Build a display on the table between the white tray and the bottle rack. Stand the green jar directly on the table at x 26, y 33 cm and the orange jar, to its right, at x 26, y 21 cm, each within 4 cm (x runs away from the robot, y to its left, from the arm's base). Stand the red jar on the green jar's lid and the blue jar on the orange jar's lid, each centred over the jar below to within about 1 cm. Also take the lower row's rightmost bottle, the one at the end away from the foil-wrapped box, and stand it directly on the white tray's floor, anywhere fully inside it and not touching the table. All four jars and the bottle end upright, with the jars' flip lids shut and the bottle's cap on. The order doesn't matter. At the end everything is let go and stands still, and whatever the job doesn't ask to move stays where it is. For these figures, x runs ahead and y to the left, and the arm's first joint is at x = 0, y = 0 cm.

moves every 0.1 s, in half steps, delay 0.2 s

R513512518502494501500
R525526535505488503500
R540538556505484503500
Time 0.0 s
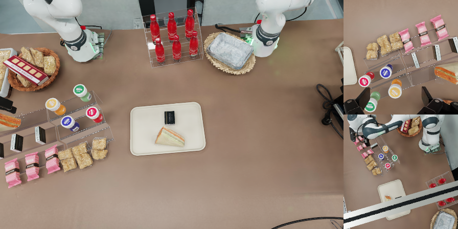C567 R350661322506600506400505503089e355593438

R549544573505482505500
R549544581503482505500
R545542584501482506500
R544542586501480506500
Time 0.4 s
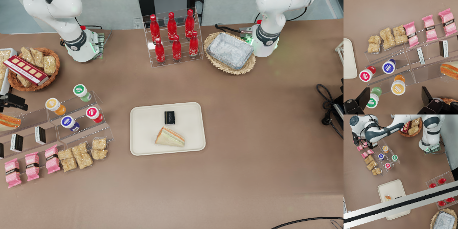C567 R358668329505599512400505496089e356592441

R542544587501480506500
R526532566499484506500
R526532564498484507500
R528534565499484506500
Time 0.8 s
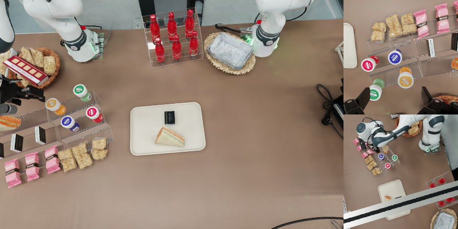C567 R365675340503599515401505488089e357591447

R537540573499482506500
R527532559499484506500
R527534559499484506500
R528536563499482506500
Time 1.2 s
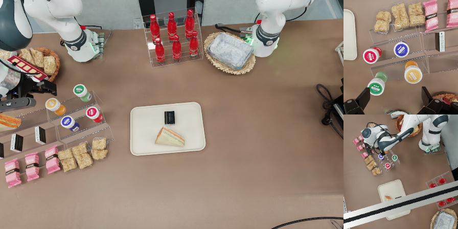C567 R371680348500598518402504482089e358590453

R533542568499480506500
R525532553497484505500
R526534555499484504500
R524534556499482504500
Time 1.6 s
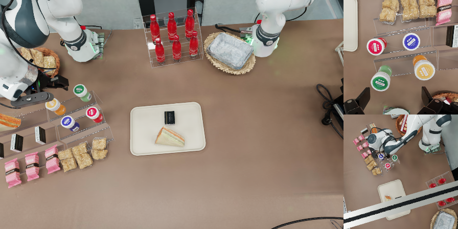C567 R377687356497598521403503475089e358590457

R526536555499482504500
R519528545499486504500
R515524537499486504500
R511520530499486502500
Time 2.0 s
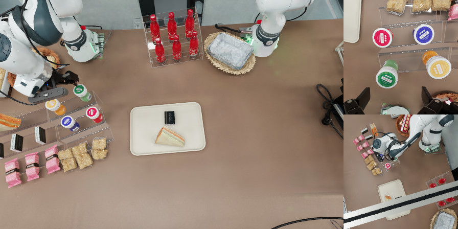C567 R382692364494597523405502468089e359590459

R508518525497486503500
R508516523497488503500
R505514519497490503500
R501508514497492503500
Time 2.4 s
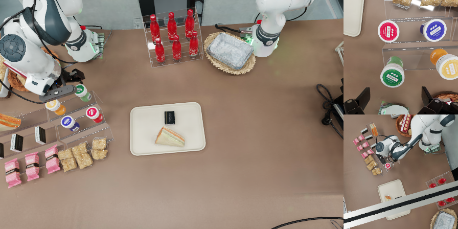C567 R384696367493597524407502464089e359590460

R501508512497490503500
R500508510497488503500
R500510508499486504500
R500512508499486504500
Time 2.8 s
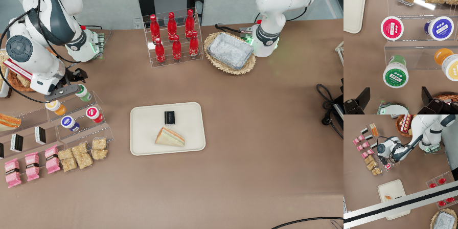C567 R385698369492597525408502461089e359590460

R499510504499490502500
R498506500497492503500
R496504499497494503500
R497502497497494503500
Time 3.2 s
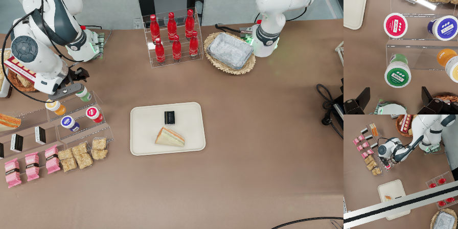C567 R385699370490596525409502458089e359590461

R498502499497494503500
R498502499497496503500
hold
hold
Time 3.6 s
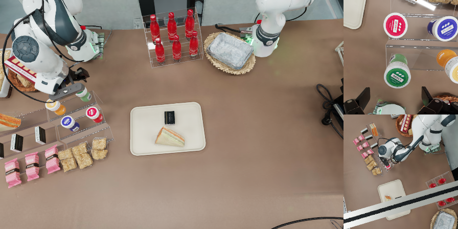C567 R385699370489596524410501456089e359590461

hold
hold
R500514498
R499532496
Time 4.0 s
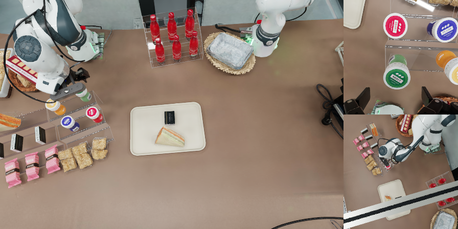C567 R385700370488596524410500456089e359590460

R499546496
R499554496
R499552496
R501548496
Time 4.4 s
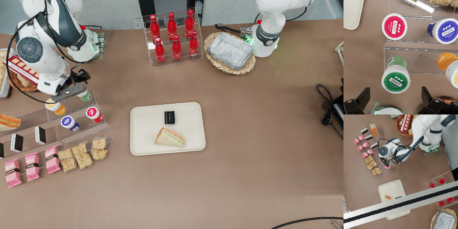C567 R385704370488597522411499455089e360590460

R501536496
R503528495
R503516495
R503510495
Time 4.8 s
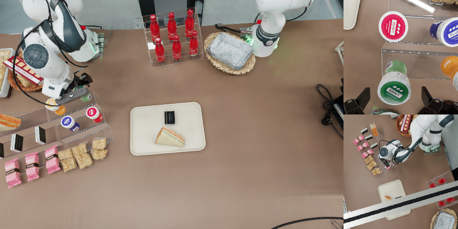C567 R384710370488597523411500455089e360590457

R501506496
R501506496
R501506496502502500460
R501504496502502500460
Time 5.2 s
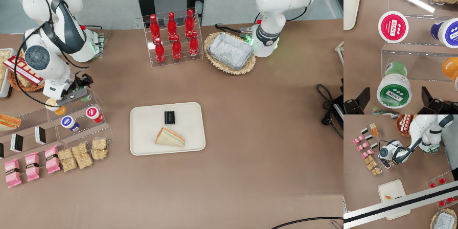C567 R385711370488597523411500455089e360590456

R501504496502502500460
R501500496500502500460
R501480496500502500460
R501460496500502500460
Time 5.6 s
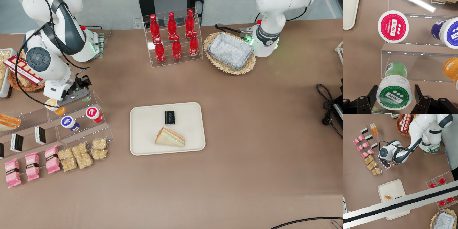C567 R385712370488597523411500455058e360590456

R500444498500502500460
R499430502502502500460
R496440507502502500460
R494454510
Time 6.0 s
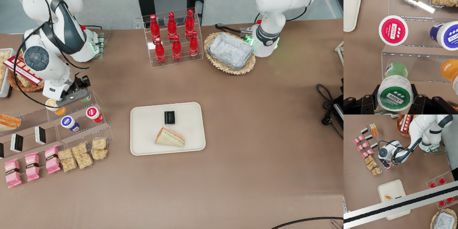C567 R385708368488597523411500455055e360590456

R495470514
R495480514
R495482514
R497484511
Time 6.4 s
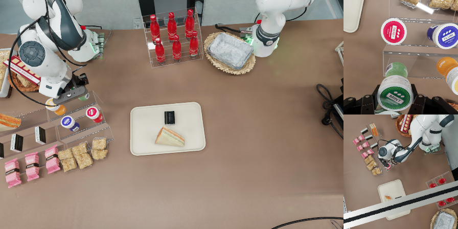C567 R385704368488597522411499455055e360590458

R498488507
R501492504
R503498503
R505502503
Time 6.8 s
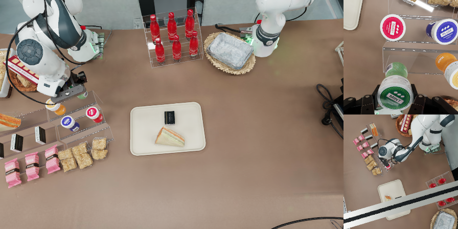C567 R384702369488597523410499456055e360590459

R504504501
R502504501
hold
hold
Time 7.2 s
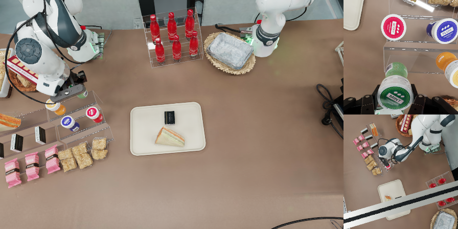C567 R385702369489597523410500456055e359590460

hold
hold
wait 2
R521506511
R543508524
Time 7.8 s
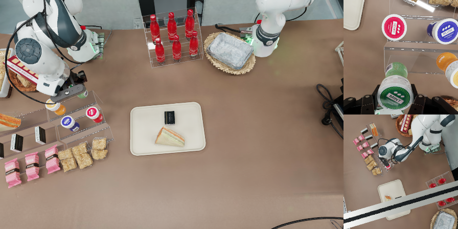C567 R385702369489597523410500456055e360590460

R565510538
R582510548
R587510551
R587508551497502505490
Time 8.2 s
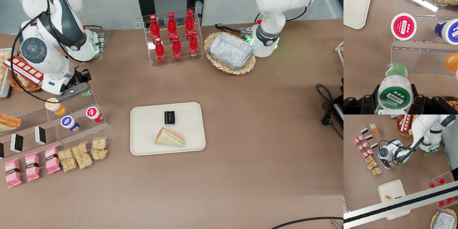C567 R392703373490596525411502455055e360590460

R584508549495504503490
R584508549495504503490
R558506535494504501490
R560510533494504501490
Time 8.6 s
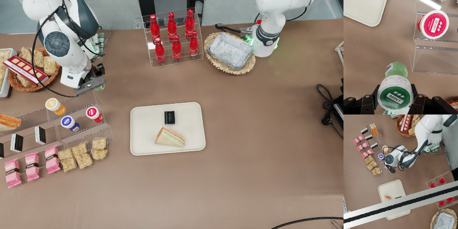C567 R405705381489596526411502454055e361590461

R564512534494506501490
R578516541492506502490
R561514530492504502490
R563526530494504501490
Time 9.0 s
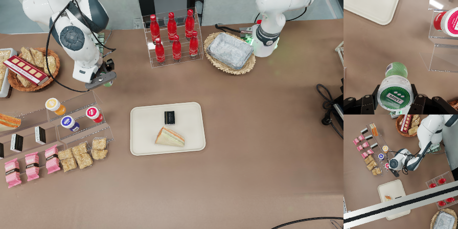C567 R414705387489596526411502454055e362590462

R565536531494506501490
R576548535496506501490
R560540526496504501490
R558550525
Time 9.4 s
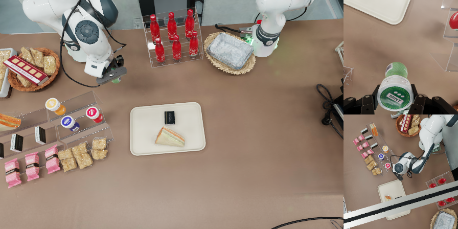C567 R423708393488596525411501454055e364590461

R555560522496506501490
R560574525496506501490
R548560521
R542568519
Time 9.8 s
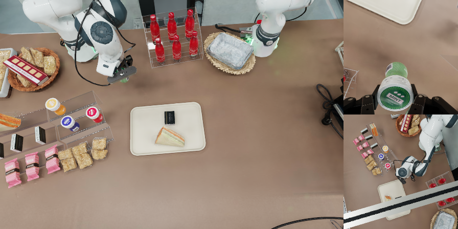C567 R430716397488596524411501454055e366591457

R538576513
R538588513
R529570509
R522576507
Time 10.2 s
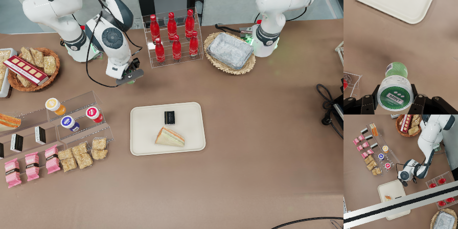C567 R435725400489596525411502455055e370592450

R518576500494502501490
R516578500492500502490
R513562501494500501490
R513556501495500503490
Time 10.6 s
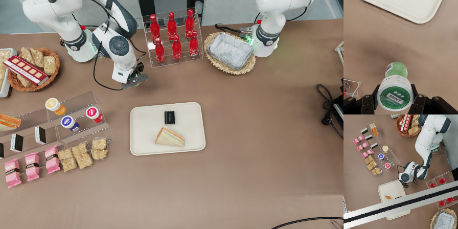C567 R437736401489596526411502455055e373594442

R510546500495500503490
R510542498492500502490
R512538497492502502490
R509534496492502502490
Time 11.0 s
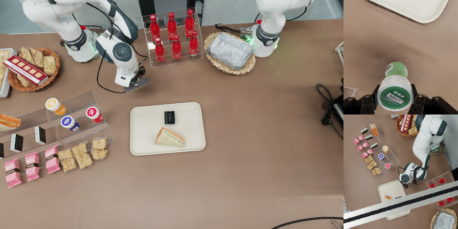C567 R437743401489596526411502455055e376596437

R507526496492500502490
R507524496492500502490
R507522496492500502490
R505524497494500501490
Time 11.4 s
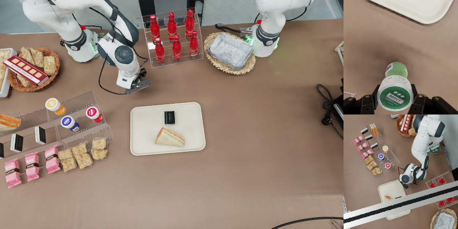C567 R438746401489596526411502455055e377597434

R505526497494500501490
R505520495494502501490
R505516495492502502490
R505510495493500504490
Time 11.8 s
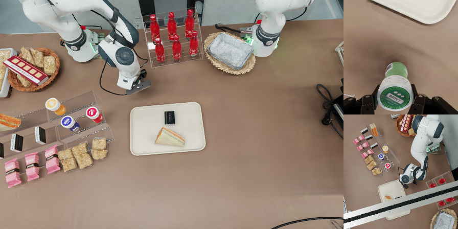C567 R438748402489596527411502455055e377598432

R505508495493500504490
R505506495492500502490
R507506494492500502490
R505506497
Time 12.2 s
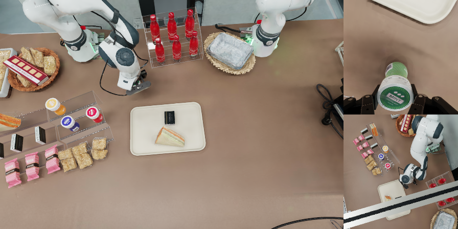C567 R438749402489596526411502455055e378598431

R504504499
hold
hold
hold
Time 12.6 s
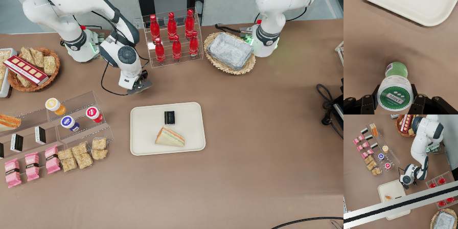C567 R439750401488597523411500455055e378599431

hold
hold
R498500500500500500534
R498500500500500500534
R498500500500500500534
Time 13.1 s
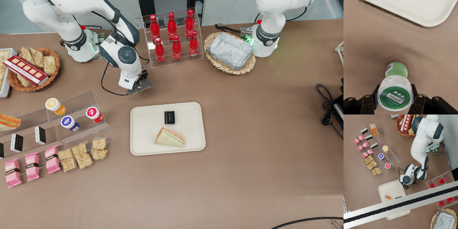C567 R439750401488597523410500455055e378599431

R498500500500500500526
R498474500500500500517
R498446500500500500508
R481406490
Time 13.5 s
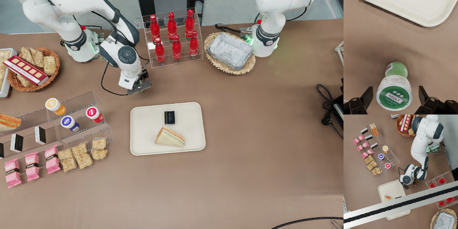C567 R439750401488597523410500455089e378598433

R463368484
R437354470
R416354459504496499500
R395368451503496497500
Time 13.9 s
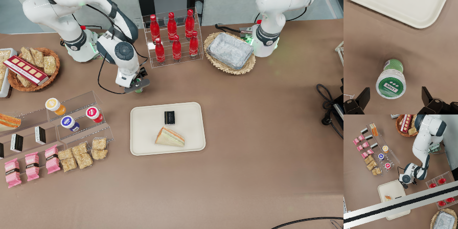C567 R435738397487597522410498456089e374595440

R385384450505496497500
R393408460505496497500
R406426469507496496500
R418438477505496497500
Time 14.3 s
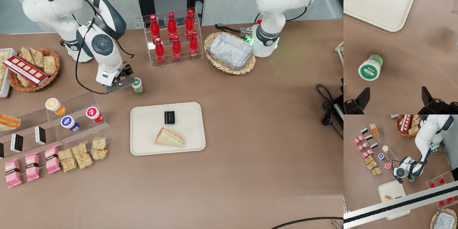C567 R420720387487597521410497456089e367591452

R442454490505496497500
R441456486505494497500
R436454481506494499500
R423450473504494499500
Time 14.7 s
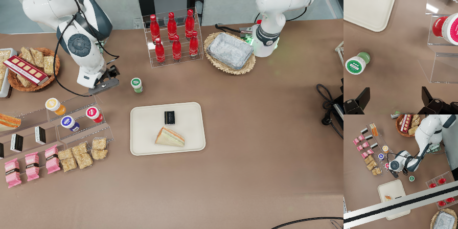C567 R410714382488597522410499456089e363590457

R437456476504494499500
R436452473504494499500
R435450471504494499500
R427448464504494499500
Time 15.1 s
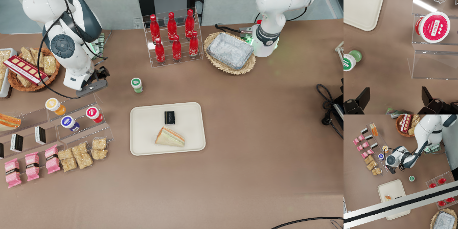C567 R400709377488597522410499456089e361590460

R441454471504494499500
R439454470504494499500
R435454469506494499500
R425452465506494499500
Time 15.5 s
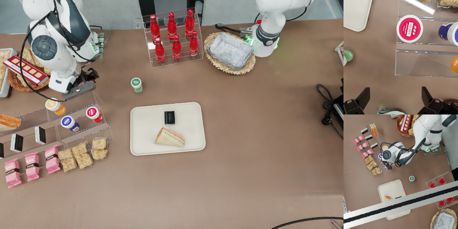C567 R390705371488597521411499455089e360590460

R440458472506494499500
R439460470506494499500
R436462466506494499500
R426462460506494499500
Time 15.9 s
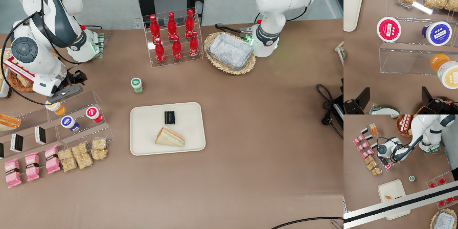C567 R380700366488597521411499455089e359590460

R440468465506494499500
R437476462506494499500
R437484462508492500500
R437488460508494500500
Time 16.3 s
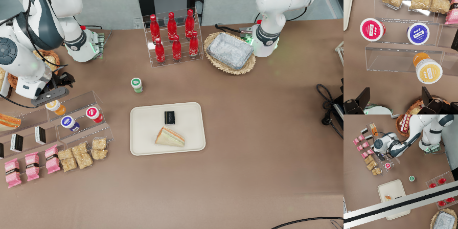C567 R370696361488597520411498455089e358590458

R449490467508494498500
R458500471508494498500
R468508477508494498500
R472512480508494498500
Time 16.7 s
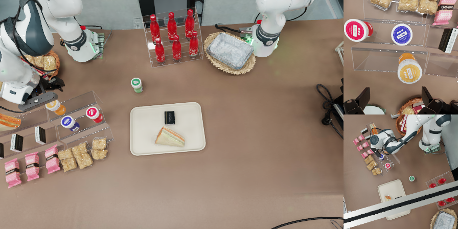C567 R362696356487597520411498454089e357590455

R476512479506494499500
R478510479504494499500
R485506481503494497500
R490508484501494498500
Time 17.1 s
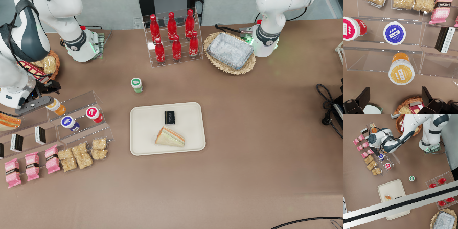C567 R358698355487597522411498454089e357590452

R492510485501494498500
R494512485501494498500
R493516487501496498500
R493514489
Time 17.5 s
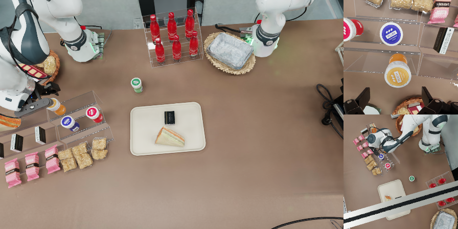C567 R357700354486597522412498453089e357590450

R494508491
R494504493501496498500
R496502493501494498500
R496500493501494498500
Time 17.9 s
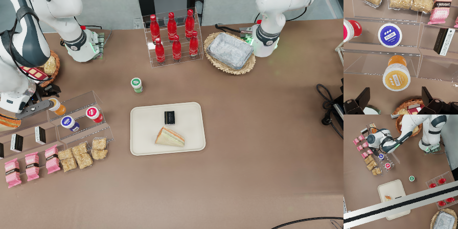C567 R357701353487596523411499454089e357590449

R496500493501494498500
R497500495
R499500494
R501498496
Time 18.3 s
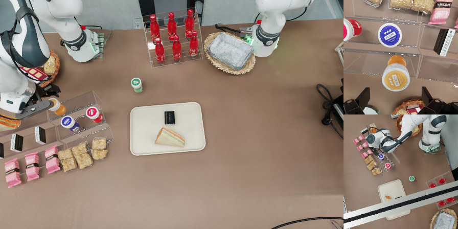C567 R356701353487596523412499452089e357591449

R503498495
R505498497
R504498499
hold
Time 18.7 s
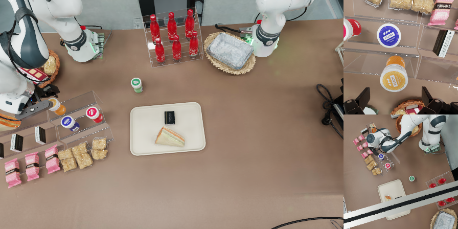C567 R356701352487597523413500451089e357591448

hold
R501500504
R501500504
R501500504
R505514505
R508530506
R508542506
R505550505
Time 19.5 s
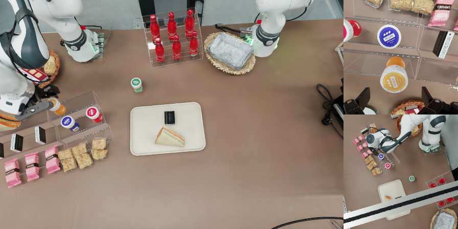C567 R356702352487596523413500451089e357591447

R503550503
R503544503
R503534503
R501526504
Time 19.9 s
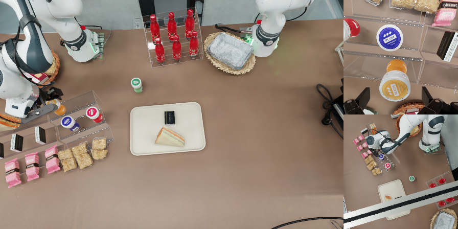C567 R357708352487596524413501450089e357591444

R501518504
R501512504496504501500
R501508504496504501500
R501508504496504501500
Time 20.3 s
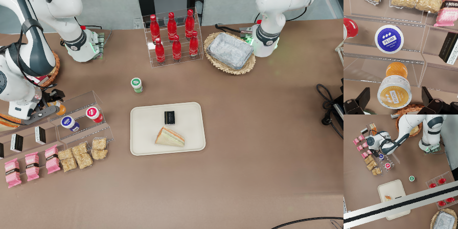C567 R357710352487596525413501450089e357592443

R501508504496504501460
R501508504496504501460
R501506504496504501460
R501504504496502501460
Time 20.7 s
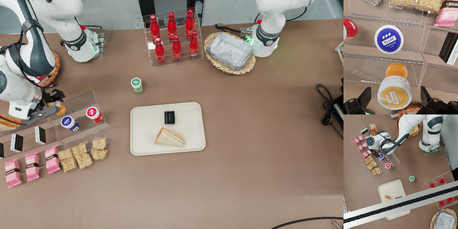C567 R357711352487596524413501451076e357592443

R501482504498502500460
R501460504498500500460
R499442504498500500460
R499430506500500500460
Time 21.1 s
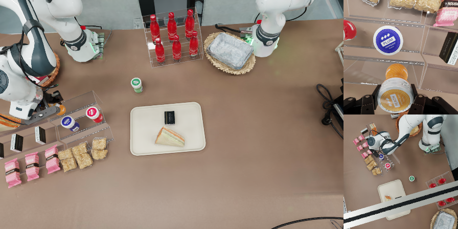C567 R357711352487596523412500452055e357591444

R500440508502500500460
R501454506
R501472504
R501480504
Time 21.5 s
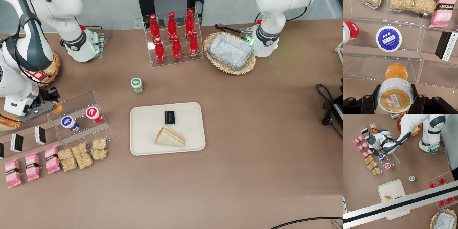C567 R357705352487597521412498452055e357591447

R503484503
R503484503
R502486501
R504490499
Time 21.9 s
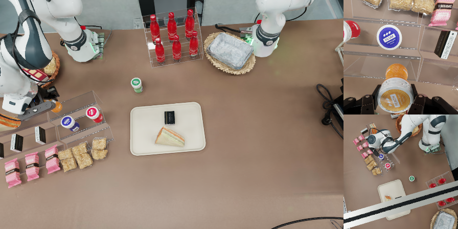C567 R357704353487597522412499452055e357591448

R504494499
hold
hold
hold
